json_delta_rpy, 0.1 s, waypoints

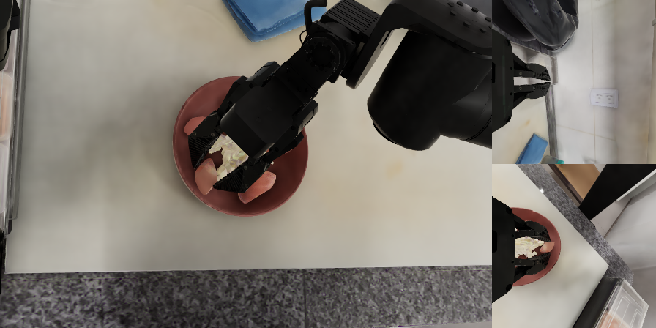R 264 -12 43, -35 27 -90, 74 67 -9, 32. L 487 231 188, 95 -13 -28, -14 -99 -2, 4. Camera 147 193 716, 17 -35 -92, -6 -94 34

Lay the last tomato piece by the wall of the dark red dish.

{"right": {"position": {"x": -1.0, "y": 0.1, "z": -1.3}, "rotation": {"roll": 0.1, "pitch": 0.0, "yaw": 0.1}, "grip": 0.35}, "left": {"grip": 0.05}}
